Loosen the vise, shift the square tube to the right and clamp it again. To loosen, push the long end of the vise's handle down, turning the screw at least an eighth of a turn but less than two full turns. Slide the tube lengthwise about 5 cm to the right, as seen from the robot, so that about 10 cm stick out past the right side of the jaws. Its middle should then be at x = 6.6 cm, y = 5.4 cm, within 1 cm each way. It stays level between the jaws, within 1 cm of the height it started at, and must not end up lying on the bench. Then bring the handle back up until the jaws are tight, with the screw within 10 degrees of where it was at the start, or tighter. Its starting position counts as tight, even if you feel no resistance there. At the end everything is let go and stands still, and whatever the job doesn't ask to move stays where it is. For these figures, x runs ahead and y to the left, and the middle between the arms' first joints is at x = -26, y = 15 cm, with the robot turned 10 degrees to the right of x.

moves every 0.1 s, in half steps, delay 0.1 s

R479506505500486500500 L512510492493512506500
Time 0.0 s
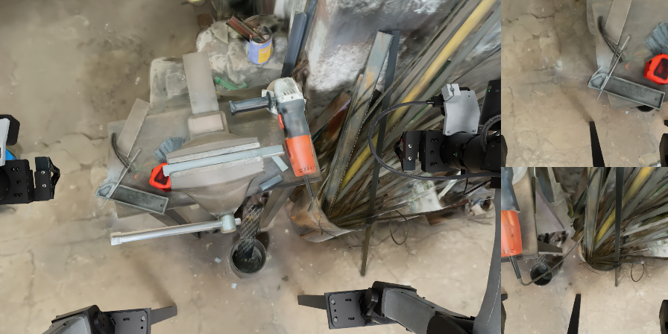C570 R584649316495588546600501510099 L407648300496589545600501506098

R460512508501470503500 L524520483489524511500
R425520516503444503495 L545538466478544519500
R399526523504424506495 L557550451470558527500
R377528530508410507494 L566556440465568534493
R370532531507402509500 L565560433462572537493
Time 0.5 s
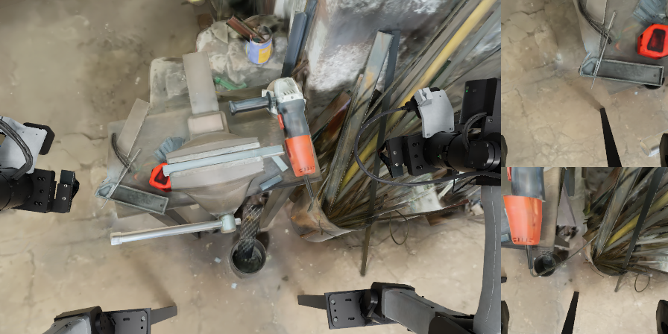C570 R574653317483589542594502534094 L415655297498593536598508483097

R366534530509398510495 L558564432461572539493
R367534528510396513500 L551566434461572541500
R367538524510396513495 L547570439461572541495
R369540518510396513500 L544572442461572541500
R370540514511396515495 L538576451461572541495
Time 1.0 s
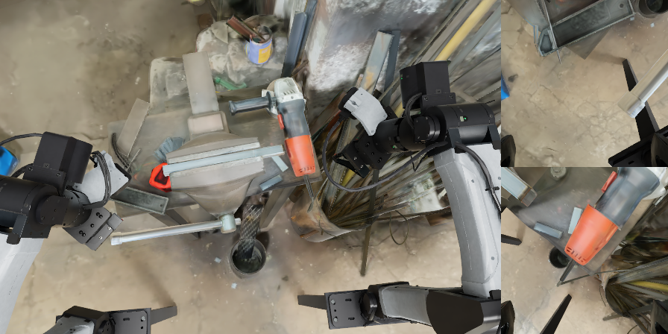C570 R550663322458588522556506582087 L431668287490598517574518435087

R375536512513396516500 L536582458461572541500
R386536507512402518495 L527580470464566538495
R397538499511410517500 L521576480469562535500
R414538488505426515500 L513566490477550527500
R427536485504440512500 L508560495482540523500
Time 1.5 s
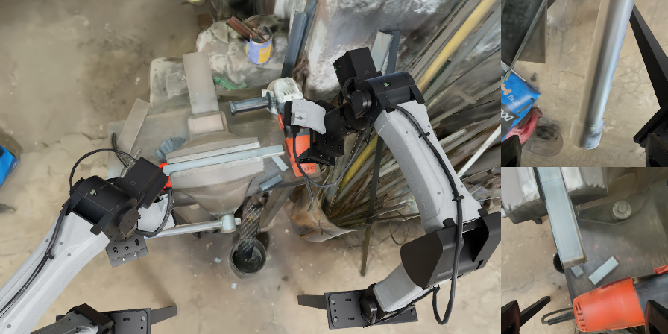C570 R531673326448585499504504600080 L440684280475597503537512408080

R443530482502462511500 L503548499488526515500
R453526484501478509500 L502542501494514510500
R463520486499490508479 L498530499495508507479
R470520488497494507479 L499524497495504507479
R478510491495496507488 L495514496495504507489
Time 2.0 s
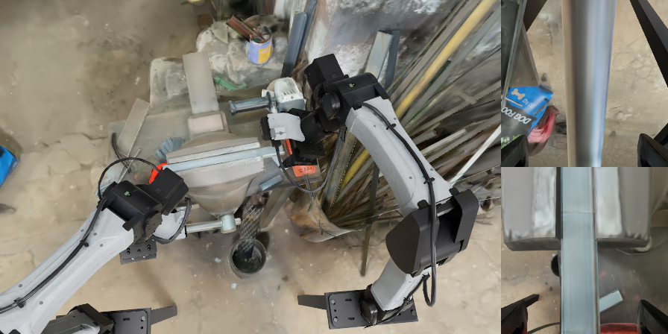C570 R520682325448584488480501598065 L442695281468595502520509402065

R484502492495498507500 L492508493495502507500
R487498491493498506500 L491502490495502507500
R487500489492498505500 L490500487493502506500
R488500487492498505500 L490500487493502508500
R488500487492498505500 L488500487493502508500
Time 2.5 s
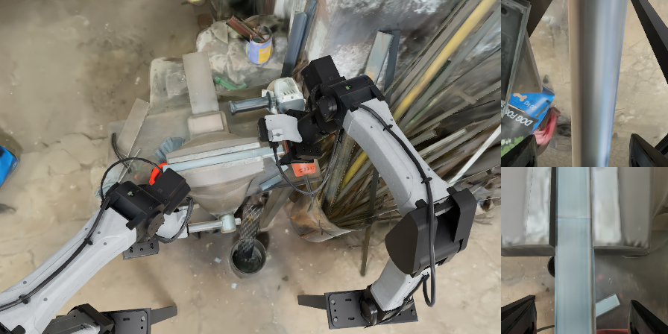C570 R519683325447584489479499598059 L443696282468595503520510402059

R490500487492500503500 L488500487493502508500
R495502492493500502500 L490498487493502506500
R498502495 L492498488494502504500
L495500492
L495500496
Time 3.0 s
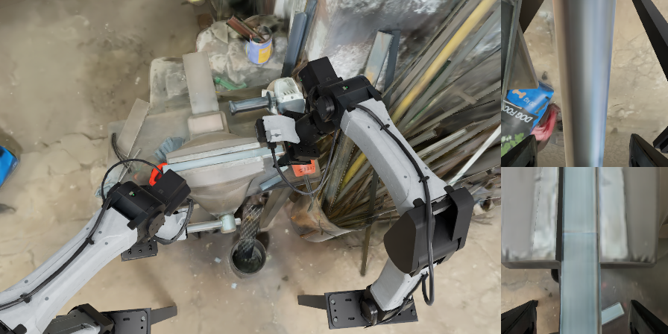C570 R518683324445583486478502598059 L442696280466594501519508402059

R503496499
R502496501
R501496503
R501496503
R501496503
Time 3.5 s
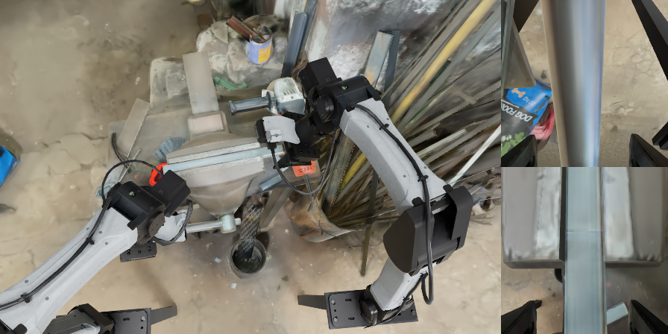C570 R518683323445583485478503598059 L442696280465594500518507402059

R501496503
hold
hold
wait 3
R501500503502500501485 L502500501502500501485
R500500506502500501485 L502500501502500501485
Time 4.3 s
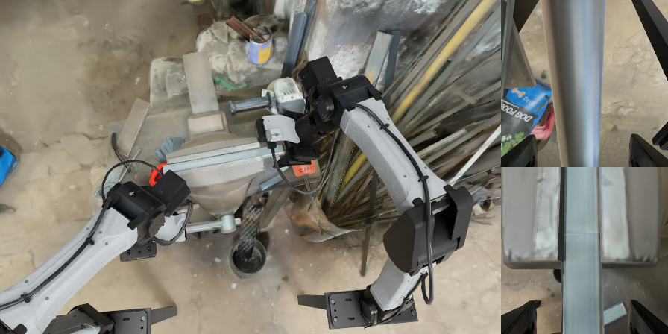C570 R518682324445582486478503598056 L442696280465594500518507402056

R500500506502500501460 L502500501502500501460
R499500504502500501460 L502500501500498500460
R499502504500500500470 L502500501500498500471
R499502502500500500482 L501500498500498500476
R499502502500500500482 L501500498500498500476
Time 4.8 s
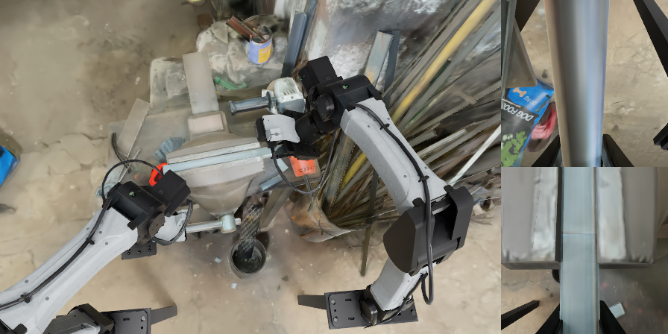C570 R518682324445582486478502598019 L441696280465594501518508402025

R499502502500500500482 L503500499500498500476
L496518499502498490490
L493538497503498480490
L491564496507500466490
L491576496508500456490
L495582496510500452490
L501584498510502452490
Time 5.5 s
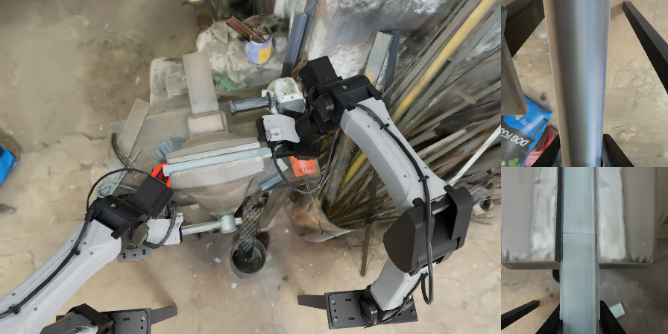C570 R518682324445582486478502598019 L440706280482598505519508402025

L509584499511502450490
L513582501511502450490
L519582501511502450490
L523580502511502450490
L528580504508502452490
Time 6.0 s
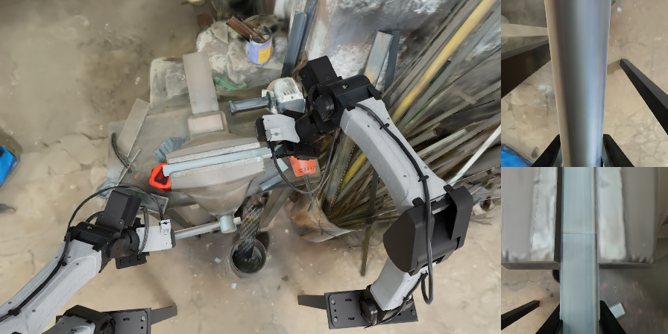C570 R518682324445582486478502598019 L442724280514598512523509403025

L533582504508502452490
L538578506510502452490
L542574508512502451490
L538560506512502458490
L533548504509502465490
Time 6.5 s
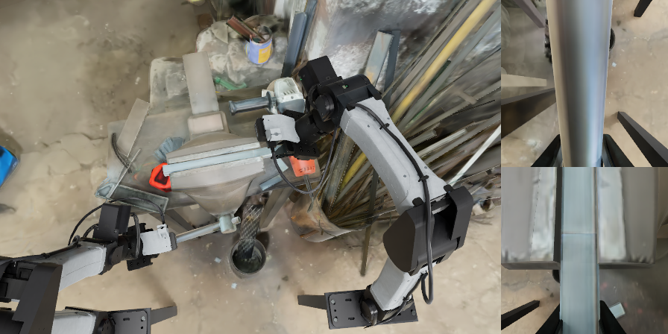C570 R518682324445582486478502598019 L449739281544588517525506403025

R516502502 L519526501508500479490
R530502505 L507512498504500489490
R540500507 L497504497
R548500510 L495502496
R544500508 L495502496
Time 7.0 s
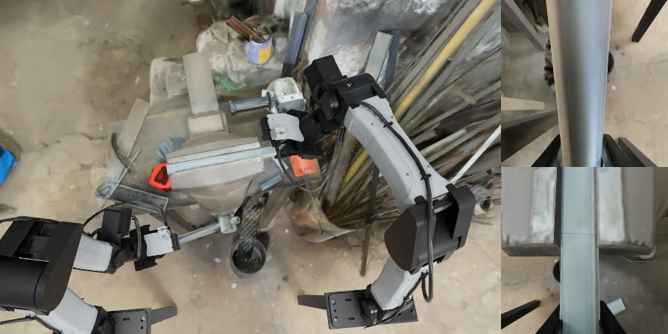C570 R520682325445582485478503598019 L453744282554582519526506403025

R538500508 L495502496
R529500507 L495502496
R528498506 L495502496
R528498506 L495502496
R528498506 L497502497
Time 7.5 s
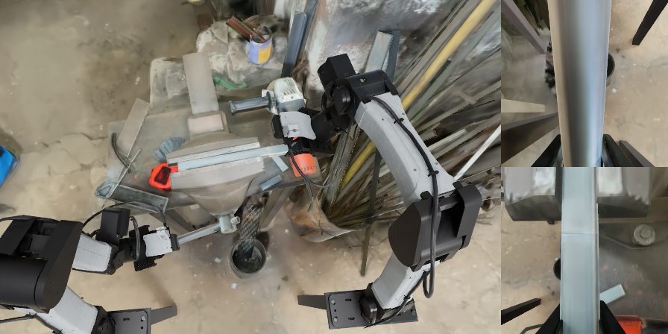C570 R526683326444581485478503598019 L453744282555581520526506404025

R528498506 L497502497
R524498505 L497504497
R518498505 L497504497
R514496503 L497502497
R509496504 L497502497
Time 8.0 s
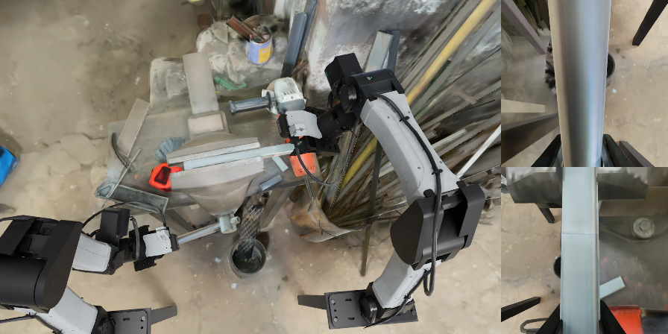C570 R528683326444581485478503597019 L452744282555581520526506404025

R510496502 L497502497
R510496502 L499502497
R510498502 L500502496
R508498501 L499502497
R506498502 L499502497
R506498502
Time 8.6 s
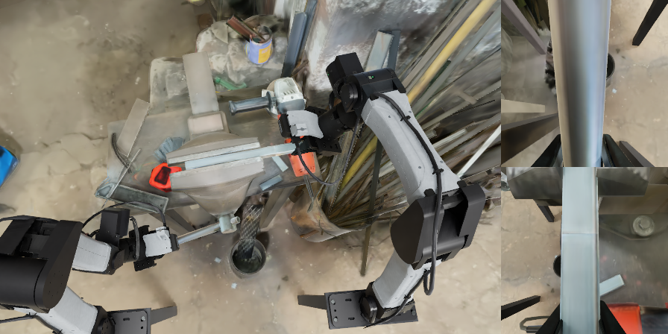C570 R529683327444582485478502597019 L452744282555581520526506404025

R504498501 L499502497
L499502497
L499502497
L499502497
L483488494498500510490
L469474490497500520490
L454454486492500531490
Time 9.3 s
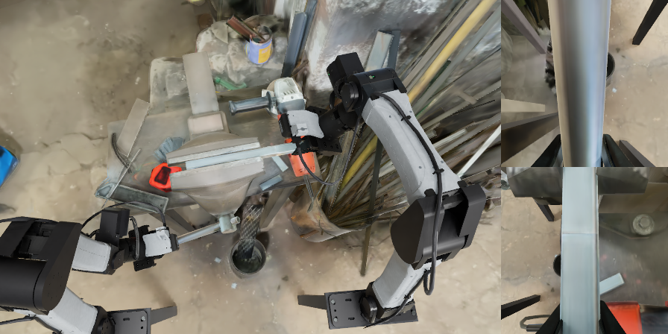C570 R529682327444582485478502597019 L452743282554582520526507404025

L444442483489500539490
L443432482487500544490
L443428482486500548490
L446424484484498552490
L448420484483498556490
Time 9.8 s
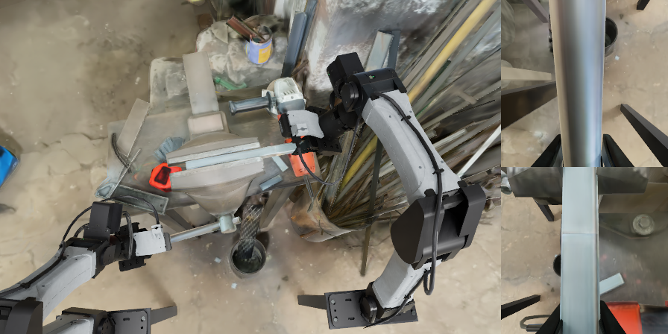C570 R529682327444582485478502597019 L444730280536592517523509403025

L454414486484498558490
L456410487485496561490
L461404489485496561490
L465402491487494561490
L472400494488496560490
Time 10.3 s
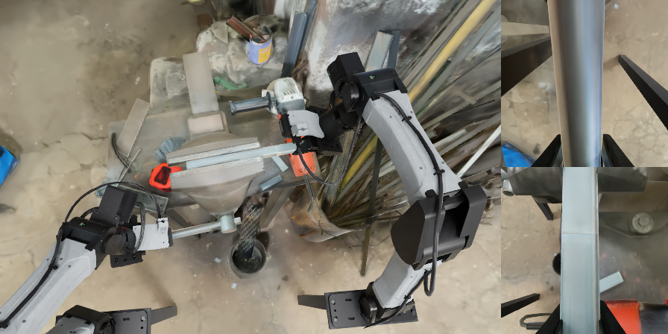C570 R530682327445582486478502597019 L440714280506599509520507402025

L477400493490496560490
L481408495492496555490
L484414496494496549490
L486430497495496541490
L486438497497496535490
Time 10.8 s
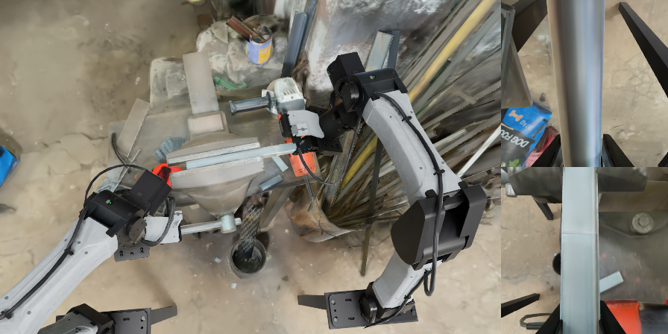C570 R530682327445582486478502597019 L441699280478597502518506402025

R501500498500500500531 L484456496498496527525
R501500498500500500531 L482468495499498519525
R499500497499500502525 L482476495501498513522
R494498493 L506482507507496498500
R495496492496498505500 L518488514512494492500
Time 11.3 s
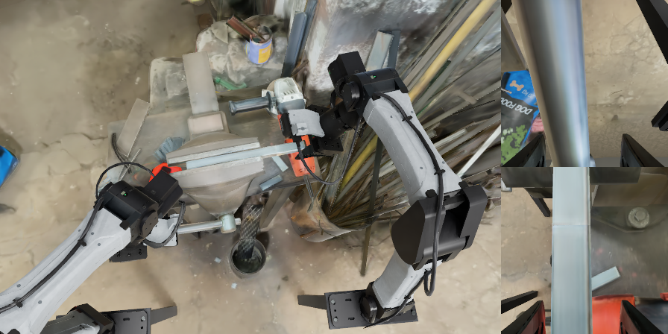C570 R530683328446583488479501598048 L437694277461592497515503401049

R495496492496498505500 L524490516513494490500
R505480493499498504530 L516474515513494488530
R517464496500498504530 L505458510512494485530
R537432504512498507516 L482428502518494477515
R552406509524496509500 L465406491520496469500
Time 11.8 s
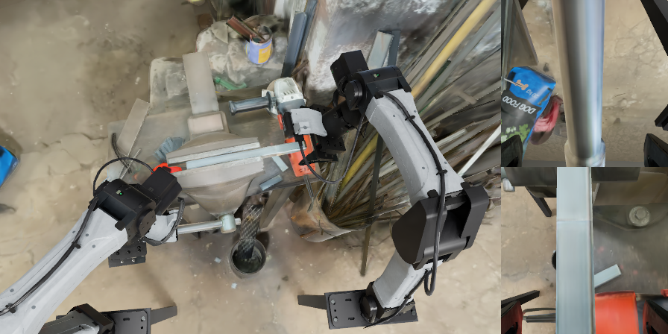C570 R532681328446583488480501598078 L437690280463593501517508402078

R540424502521494508500 L473428487516500474500
R518450492514494508500 L492462488506504485500
R499482487502492505500 L507498492496508494500
R490498487499492504500 L513508499493506495500
R491502490497494503500 L514506503498504493500
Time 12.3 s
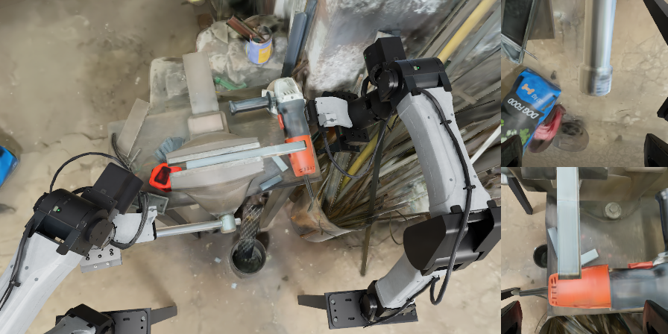C570 R540670330444583498481489598078 L431678278471595509520516403078

R490502494497494503500 L512504502498502493500
R491502495 L512504502500502494500
R493502497 L509504504
R496504500 L507502505
R499504504 L504502506
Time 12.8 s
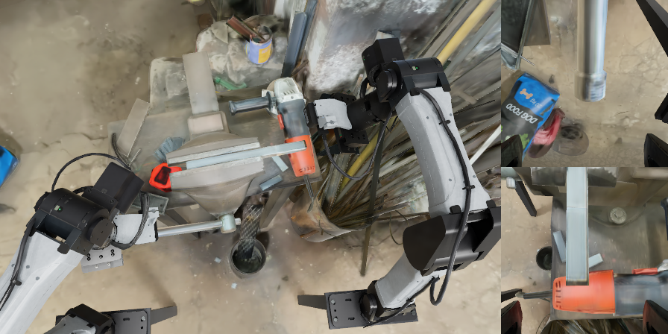C570 R539669329443582496478490597078 L432679278474596508519514403078

R499504504 L502500505
R500504504 L501500503
R500504504
R501504503
hold
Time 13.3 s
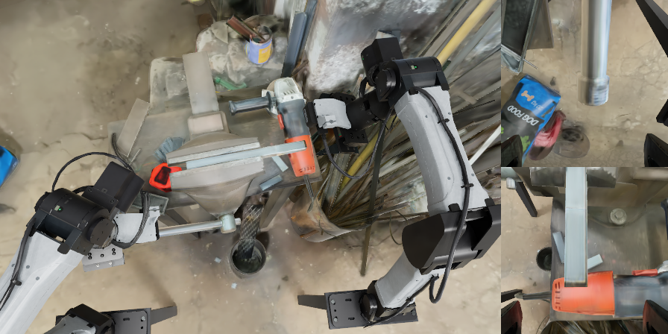C570 R538670329443582495478490597078 L433679278475596509519514403078

hold
hold
hold
hold
hold
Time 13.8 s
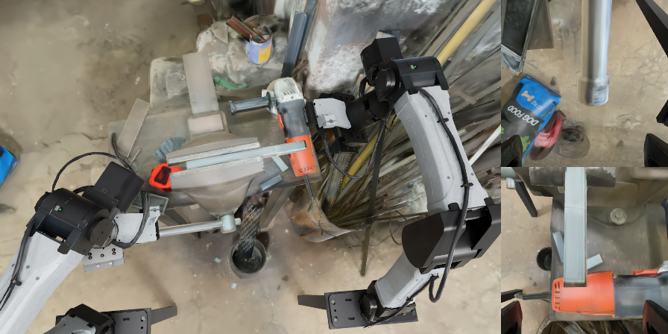C570 R538670329443582495478490597078 L433679278475596509519514403078

hold
hold
hold
hold
hold
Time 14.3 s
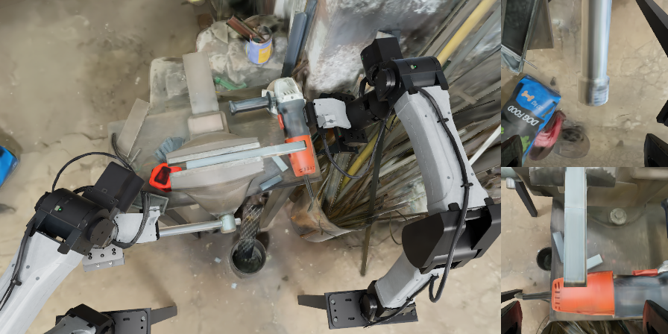C570 R538670329443582495478490597078 L433679278475596509519514403078

hold
hold
hold
hold
hold
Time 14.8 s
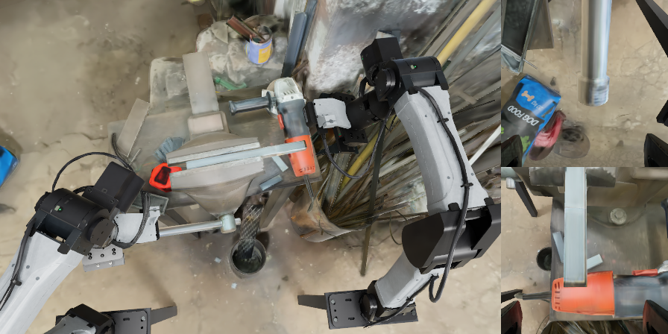C570 R538670329443582495478490597078 L433679278475596509519514403078

done
